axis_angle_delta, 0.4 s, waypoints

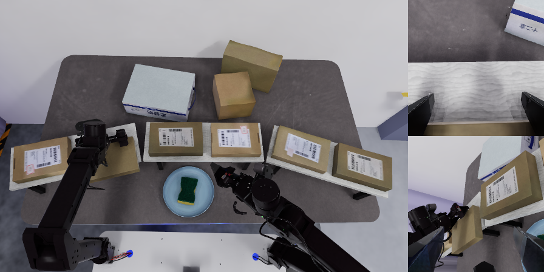R 227 -75 300, 68 65 -33, 7 -51 -86, 73. L 387 324 145, 61 16 -78, 26 -97 1, 91. Camera -13 0 1041, 42 -4 -91, 0 -100 4

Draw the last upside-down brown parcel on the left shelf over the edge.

right position: -0.2 12.6 -1.5; rotation: -0.67 -0.67 0.32 54.6; gripper: 7.3
left position: -0.6 -0.1 0.9; rotation: -0.09 0.92 -0.37 1.2; gripper: 8.9
